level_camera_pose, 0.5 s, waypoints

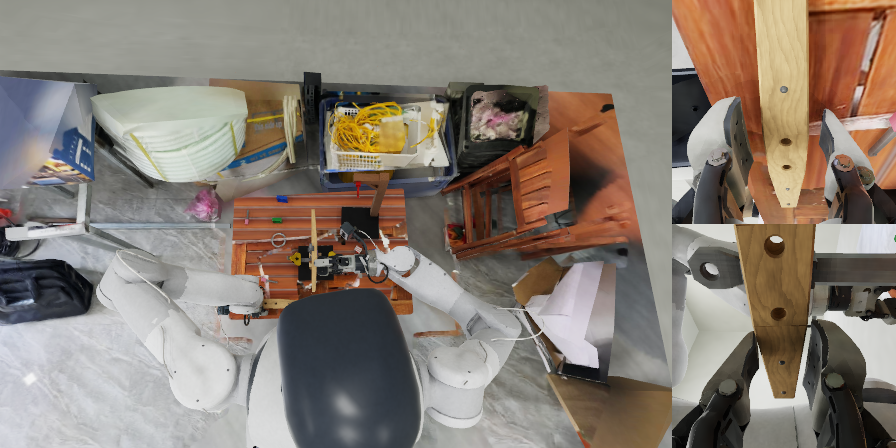R -52 1097 222, -100 -2 -3, -2 100 1, 31. L -254 1311 129, 0 100 -1, 0 1 100, 48. Camera 1325, 0 95 30, 100 0 0
R487774305400498497498600501031 L436828282500600499500501600048

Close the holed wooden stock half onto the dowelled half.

R487774305400498497498600501013 L436828282500600499501501600015
